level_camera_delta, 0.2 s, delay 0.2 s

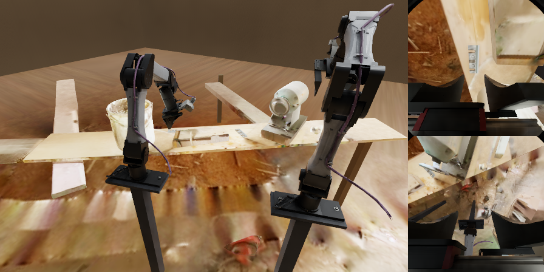R 453 281 748, 11 88 47, 96 1 -26, 87. L -173 540 989, 25 97 0, -2 0 -100, 52. Camera 586, 0 53 85, 100 0 0

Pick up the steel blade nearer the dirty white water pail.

R491502502502499503460 L498522503499500501499
